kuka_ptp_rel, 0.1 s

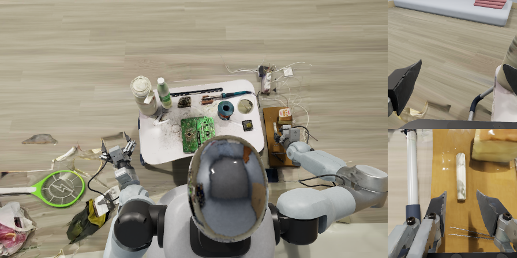R joints -29 30 -53 77 85 -1 16, 451 -405 87, 57 1 -82, 2 -100 0, 36. L joints 113 -70 -39 -135 -27 2 -32, 339 394 438, 88 40 -26, 42 -91 0, 92. Camera -11 53 1513, 33 0 -94, -2 -100 -1

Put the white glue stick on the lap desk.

R: PTP_REL {A1 0.28, A2 1.19, A3 0.00, A4 -1.91, A5 -0.07, A6 -0.16, A7 -0.80}
R: GRIP(35.6)
